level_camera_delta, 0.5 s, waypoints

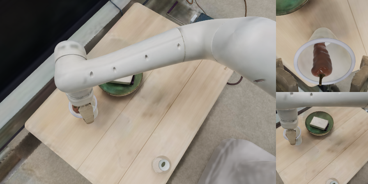R -202 707 213, -16 98 -8, 41 -1 -91, 135. Camera 819, 0 94 35, 100 0 0

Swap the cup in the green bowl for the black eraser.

R500499500501500500475
